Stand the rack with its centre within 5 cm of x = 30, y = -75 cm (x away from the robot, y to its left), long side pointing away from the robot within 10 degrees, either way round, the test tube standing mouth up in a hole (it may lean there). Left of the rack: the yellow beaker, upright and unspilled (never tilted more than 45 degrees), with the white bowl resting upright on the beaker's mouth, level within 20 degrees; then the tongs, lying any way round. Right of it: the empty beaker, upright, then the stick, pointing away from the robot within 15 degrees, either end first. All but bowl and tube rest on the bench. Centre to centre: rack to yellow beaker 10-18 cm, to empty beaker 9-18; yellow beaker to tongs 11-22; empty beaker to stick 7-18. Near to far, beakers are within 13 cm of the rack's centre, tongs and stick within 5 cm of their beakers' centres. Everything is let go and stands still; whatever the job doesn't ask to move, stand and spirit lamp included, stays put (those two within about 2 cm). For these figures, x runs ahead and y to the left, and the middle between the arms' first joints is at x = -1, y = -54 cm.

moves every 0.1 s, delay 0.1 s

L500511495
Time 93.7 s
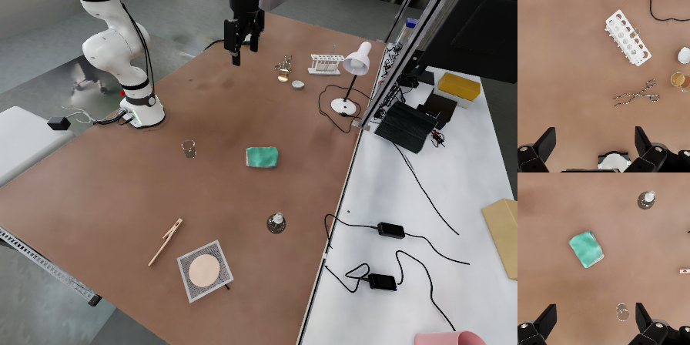C554 R497576400502600500450501413089e394524459 L612563648493600505445501416090e515523696

L500523490500499500500
L501532486500496499500
L500532486499495499500
L499530487499494499500
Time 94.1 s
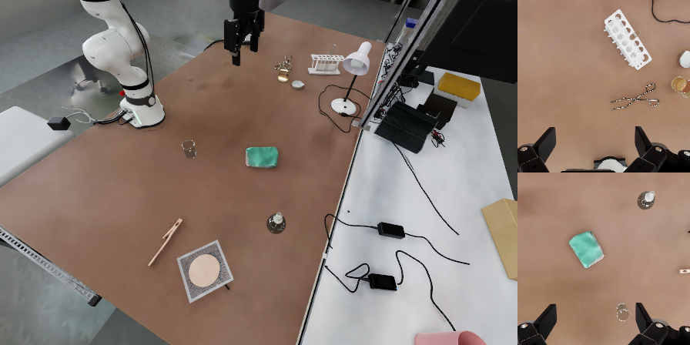C554 R497576400502600500450501413089e394524459 L612572644493600505448501415090e515523696

L499531487499493499500
L500532486499493499500
L500532486499493499500
L500531486499493499500
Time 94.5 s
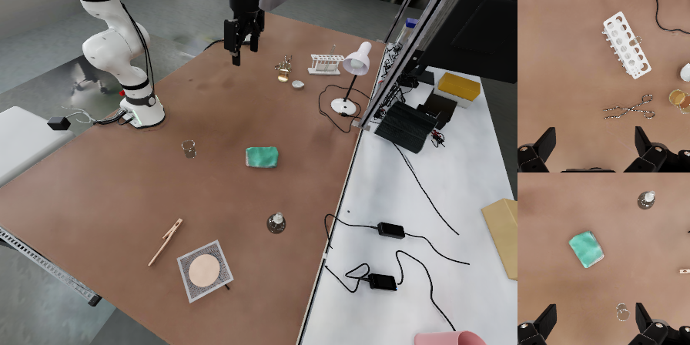C554 R497576400502600500450501413089e394524459 L612586638494600504457500410090e514523695

L501531485499493499500
L501532486500494499500
L501532486500494499500
L501532486500493498500
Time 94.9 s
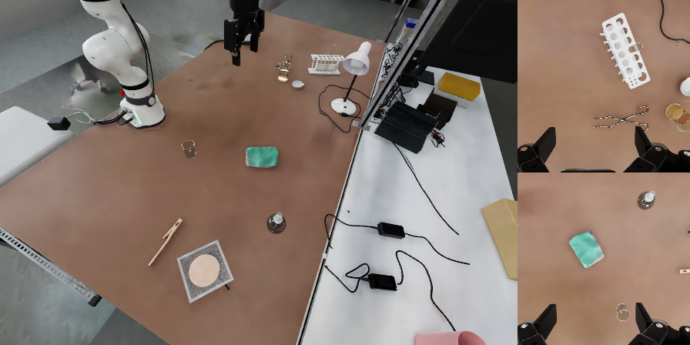C554 R497576400502600500450501413089e394524459 L612599632494600502466500406090e515523694

L501531486499493498500
L501531487500493498500
L501532486500493499500
L501532486500493499500
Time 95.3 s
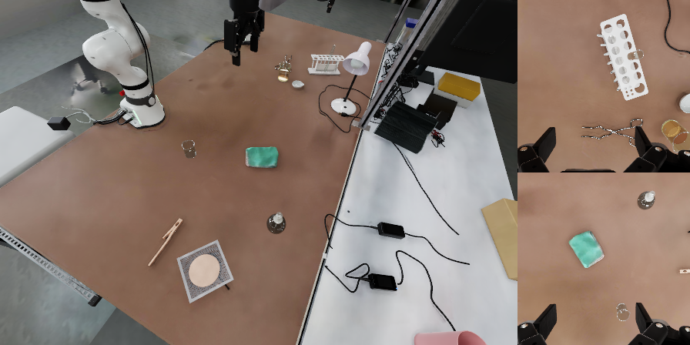C554 R497576400502600500450501413089e394524459 L612613626496600502476501403090e517524692

L502532486499493499500
L501531487500494498500
L501531486500494498500
L501531486500493499500
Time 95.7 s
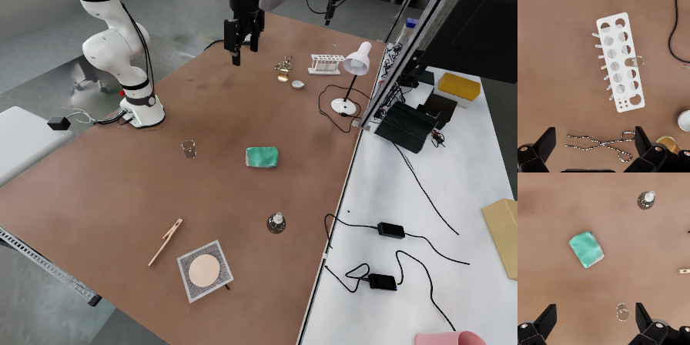C554 R497576400502600500450501413089e394524459 L612626621497600501486500401090e521526689

L502531487500493499500
L502531487500493499500
L501531485500493498500
L501531487500493498500
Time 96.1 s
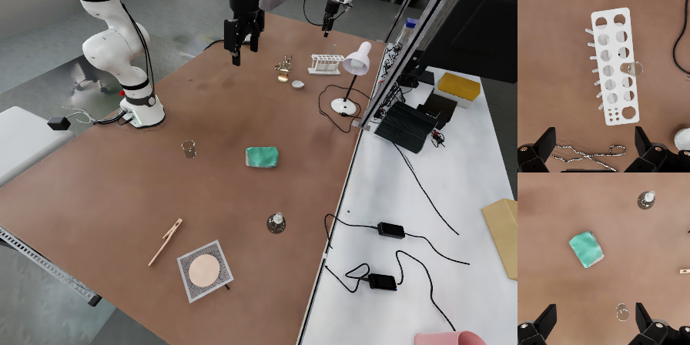C554 R497576400502600500450501413089e394524459 L612639615498600500496500400090e526529685

L502530488500494498500
L502518493500496499500
L502514493
L502513494500497499500
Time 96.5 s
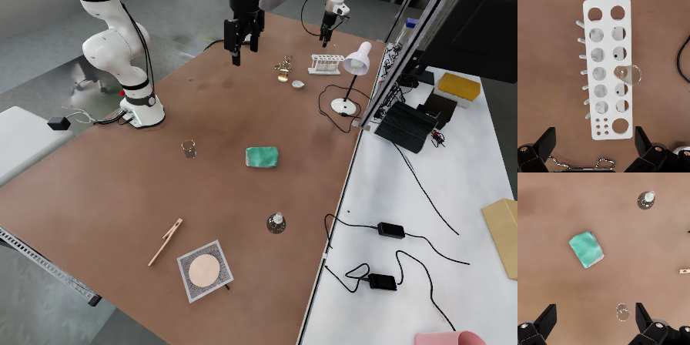C554 R497576400502600500450501413089e394524459 L612650610499600500504500400090e531533681

L501518492500497499500
L501515494
L502509496
L502507497
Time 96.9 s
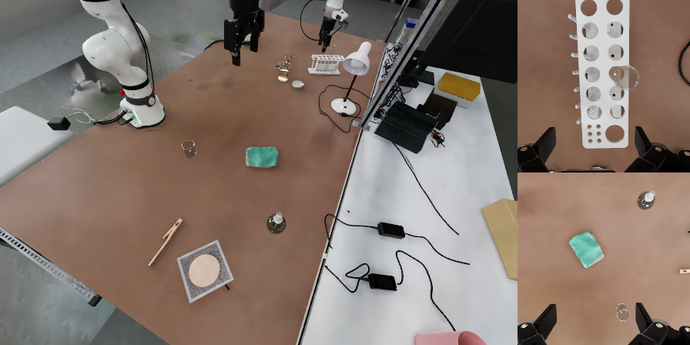C554 R497576400502600500450501413089e394524459 L612656608500600500506500400090e533535679

L502508496500499500500
L501507497
L502506497
L501506497
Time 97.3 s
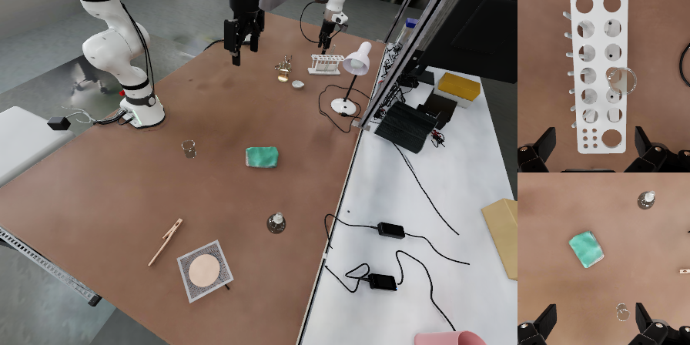C554 R497576400502600500450501413089e394524459 L612659607499600500507500400090e535537678

L501507497
L501503498
hold
hold
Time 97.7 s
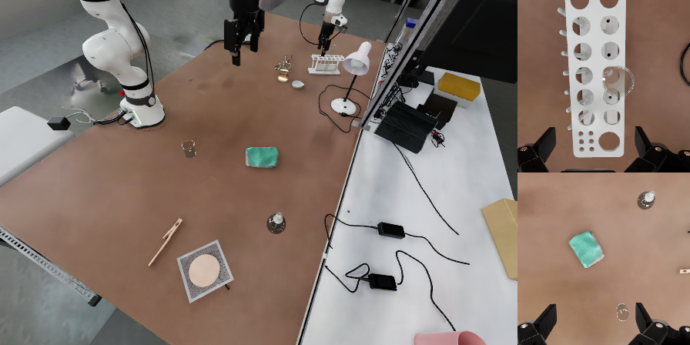C554 R497576400502600500450501413089e394524459 L612661606499600500507500400090e535537677

hold
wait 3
L502508500
L503516499
L503522498
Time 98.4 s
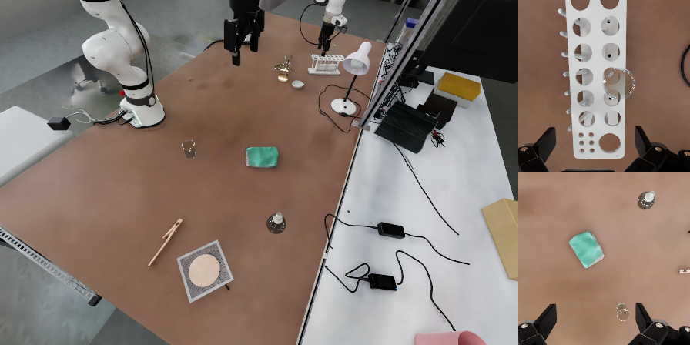C554 R497576400502600500450501413089e394524459 L613663606499600500507500400090e536538677

L501520498
L501513500
L501509500
L501505500500499499460
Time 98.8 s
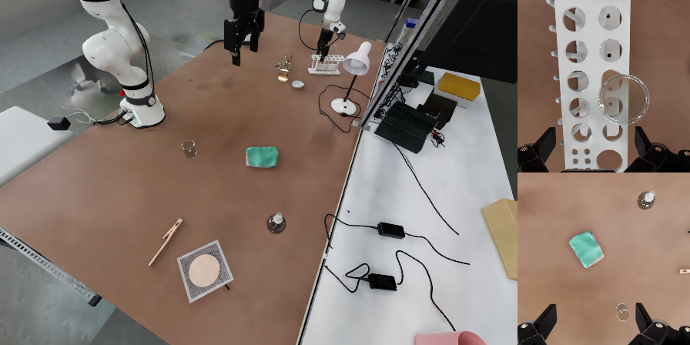C554 R497576400502600500450501413089e394524459 L613670606499600500507500400090e539541675

L500503499500499500460
L500501499500500500460
L500501500500500500460
L500501500500500500460
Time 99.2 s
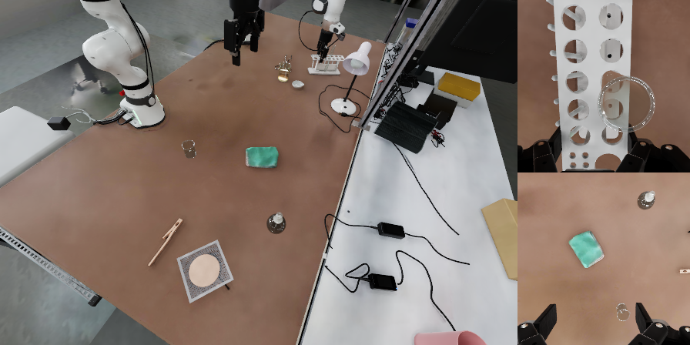C554 R497576400502600500450501413089e394524459 L613671606500600500508501400070e539541674

L500500500500500500460
L500497500500500500460
L500495500
L500487500
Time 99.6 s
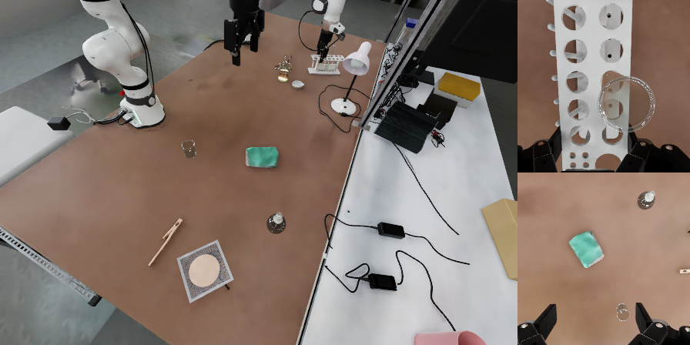C554 R497576400502600500450501413089e394524459 L613671606500600500508500400070e539541675

L500480500
L499473500
L498472499
L499483499
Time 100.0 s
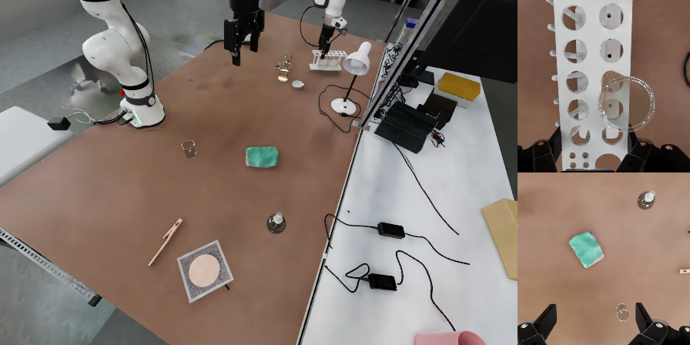C554 R497576400502600500450501413089e394524459 L613662606500600501508501400070e536539676

L499495500
L499502500
hold
L500498499
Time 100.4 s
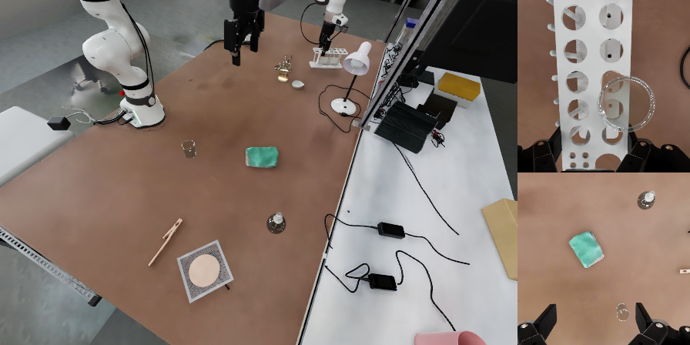C554 R497576400502600500450501413089e394524459 L613660606500600501508501400070e535537677

hold
hold
hold
L494491495
L488483491
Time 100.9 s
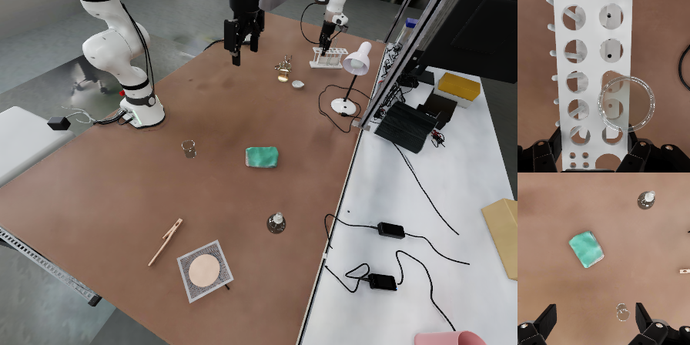C554 R497576400502600500450501413089e394524459 L613659605500600500508500400070e535537677

L479479485500501500490
L476484483
L474489481500501500490
L475489482500502500490
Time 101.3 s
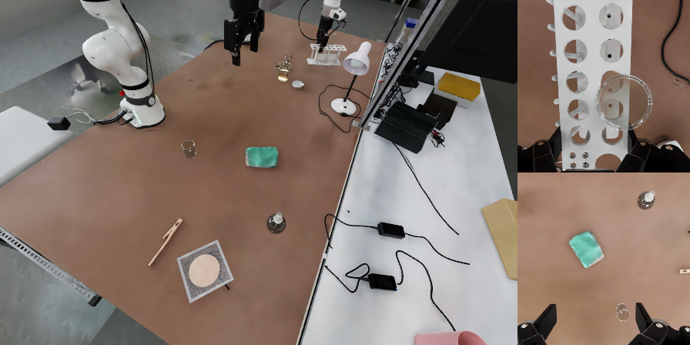C554 R497576400502600500450501413089e394524459 L605652599500600500506500400070e530534677

L475487482500503500490
L475487482501503500490
L474489481501502500490
L475489481501502500490
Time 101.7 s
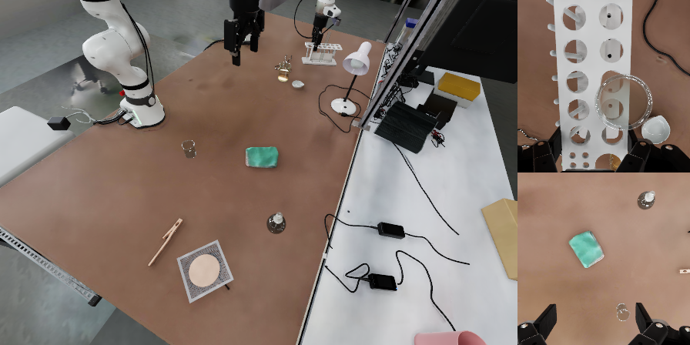C554 R497576400502600500450501413089e394524459 L593647590500600500502500400070e525532677

L476489482500503500490
L476490482500503500490
L474491481501503500490
L473491481501503500490
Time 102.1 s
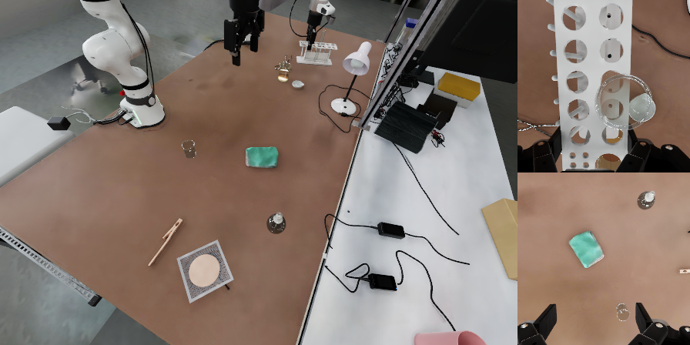C554 R497576400502600500450501413089e394524459 L582643582500600500497500400070e522531676

L475491481
L476492482500502499490
L474494481501503499490
L473494481501503500490
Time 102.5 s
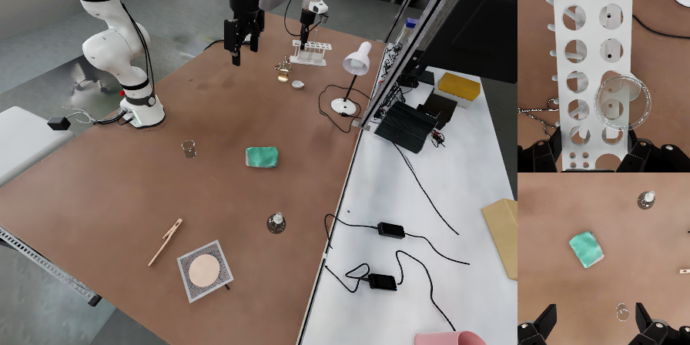C554 R497576400502600500450501413089e394524459 L569639573500600500492500400070e519531674

L474496481501503500490
L475498481500503500490
L474501481500503500490
L473501480500502500490
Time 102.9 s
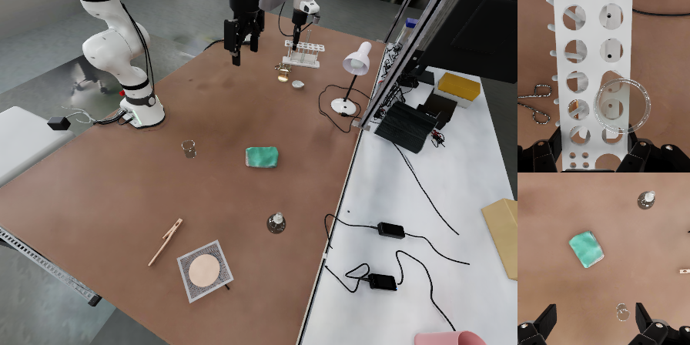C554 R497576400502600500450501413089e394524459 L557638565499600500486500401070e517531671

L474503481501502499490
L474506482501503499490
L473508482501503499490
L475509481500503500490
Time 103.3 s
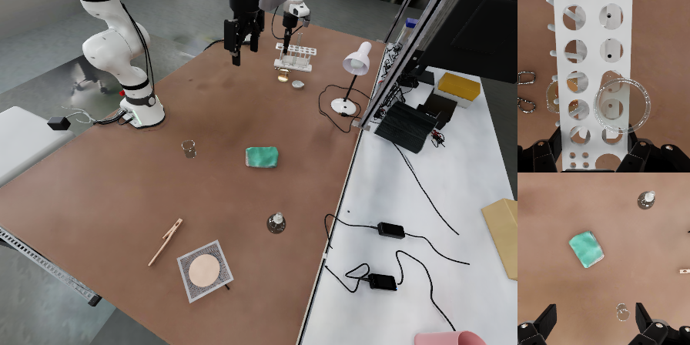C554 R497576400502600500450501413089e394524459 L547639559500600500482500402070e516533667

L475509481500503500490
L474509481500502499490
L473509482500502499490
L472509482500503499490
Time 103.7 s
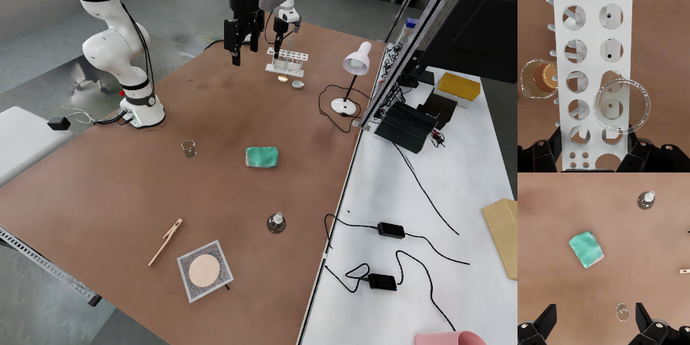C554 R497576400502600500450501413089e394524459 L535643551500600500478500403070e515536662

L474510483500503500490
L475510482500503500490
L473510482500503499490
L473510483500502499490
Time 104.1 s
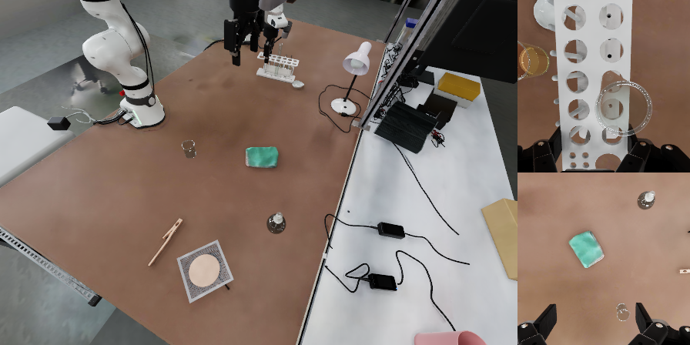C554 R497576400502600500450501413089e394524459 L523647544499600500473500404070e513540657

L472509483500502499490
L474510482500503500490
L474510482500503499490
L473511483501503499490
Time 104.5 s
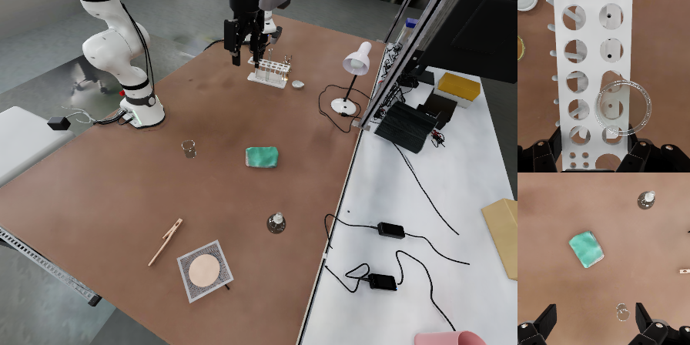C554 R497576400502600500450501413089e394524459 L510651538499600500468500405070e511544651

L473510484501503499490
L474510483500502500490
L475510483500502500490
L474510483500503499490
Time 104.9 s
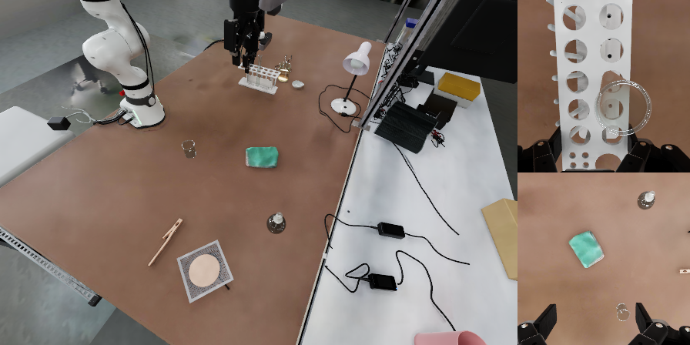C554 R497576400502600500450501413089e394524459 L498656531499600500464500407070e508550644

L472511483501503499490
L472511483501503499490
L474511483
L475511482500502499490
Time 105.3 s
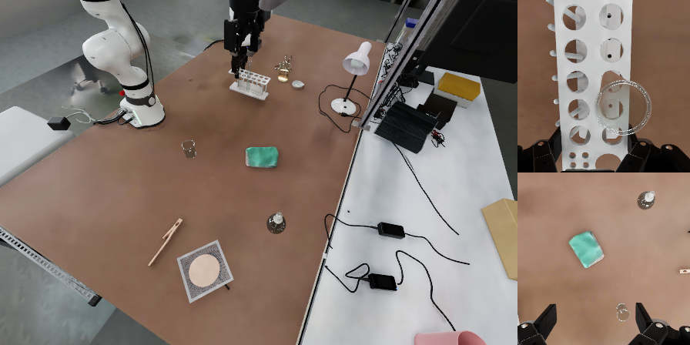C554 R497576400502600500450501413089e394524459 L486660525499600500459500409070e503558638

L475512484
L478511485
L486508490500500499490
L490506491
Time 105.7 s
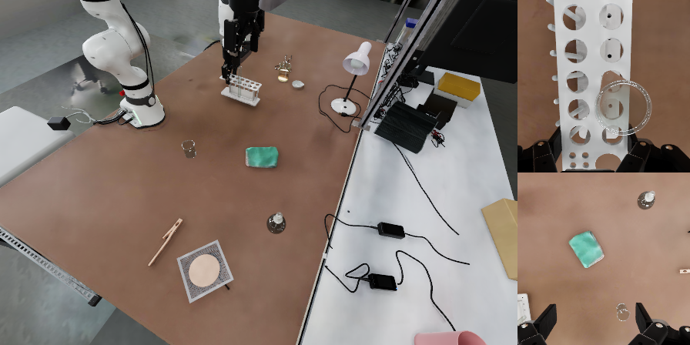C554 R497576400502600500450501413089e394524459 L474665518499600500457500410070e497568632

L491506493
L490507493
L491507494
L495504495
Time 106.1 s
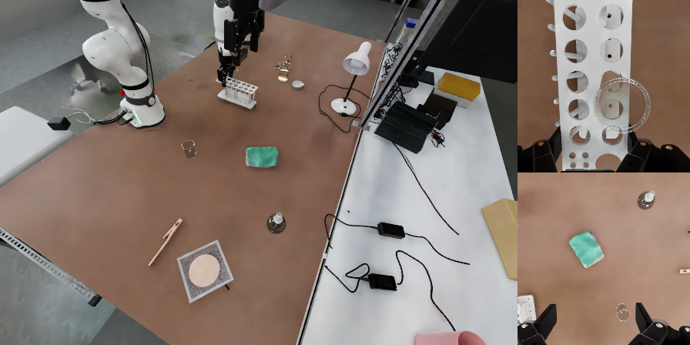C554 R497576400502600500450501413089e394524459 L470667516499600500457500410070e495573630

L498505497
L499507499
L500508500
L500508498
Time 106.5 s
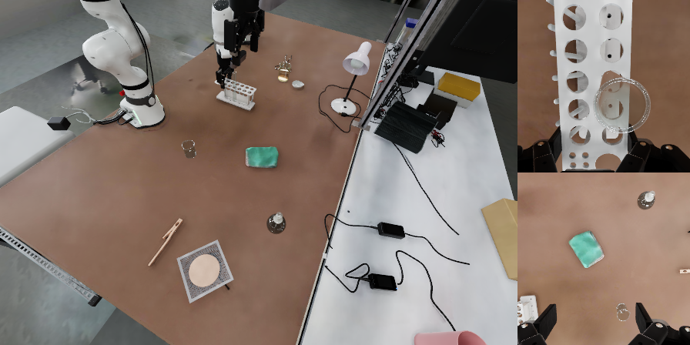C554 R497576400502600500450501413089e394524459 L469670515499600501457500410070e493575629

L500506498
L500503499
L500502499
hold
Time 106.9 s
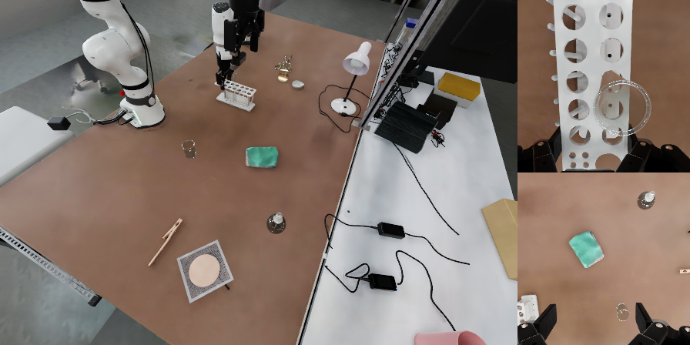C554 R497576400502600500450501413089e394524459 L469671515499600500457500410070e493576629

hold
hold
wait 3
L501501500500501500519
L501500500500501500519
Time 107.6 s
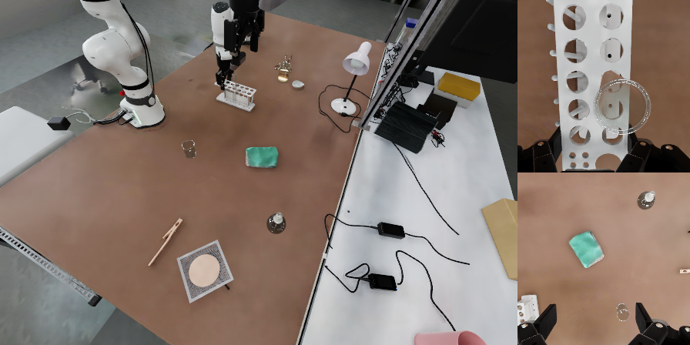C554 R497576400502600500450501413089e394524459 L469671515500600500457500410070e493577629

L500500500500501500519
L500499500500500500513
L500498500
L500498501
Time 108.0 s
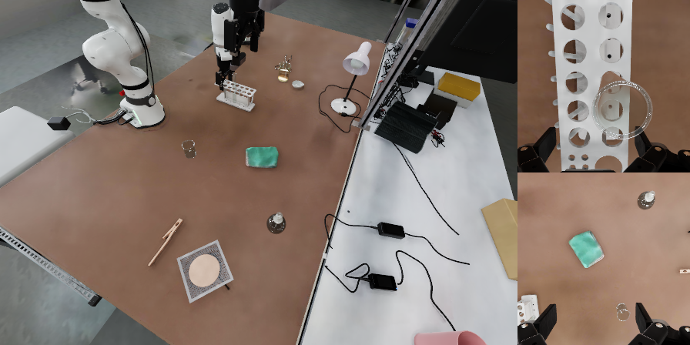C554 R497576400502600500450501413089e394524459 L469671515500600500457500410089e493577629

L500498501
hold
hold
hold
hold
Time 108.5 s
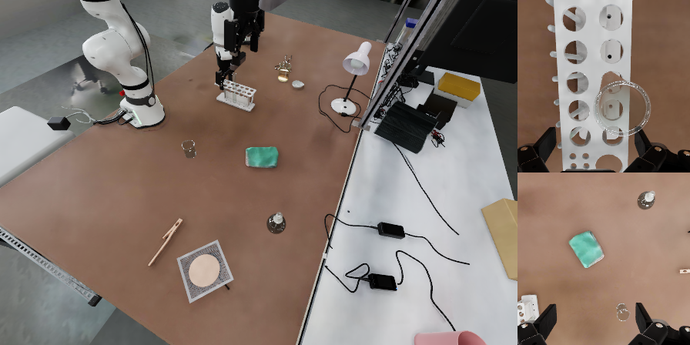C554 R497576400502600500450501413089e394524459 L469671515500600500457500410089e493576629

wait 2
L499488500
L500475500
L507467510
L514470519
L520482526
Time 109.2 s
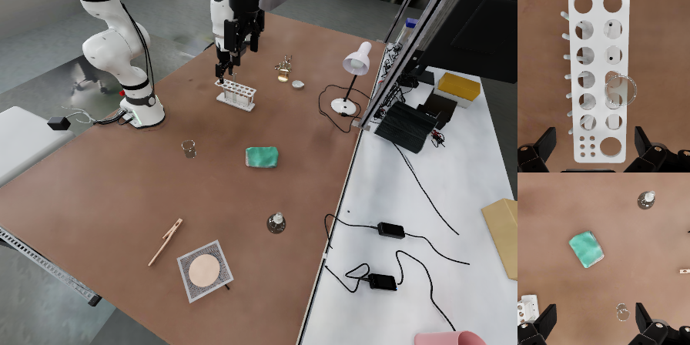C554 R497576400502600500450501413089e394524459 L471661517501600500457501410089e494570632

L521488525
L521495525500501501500
L522496524
L525498523499501500500
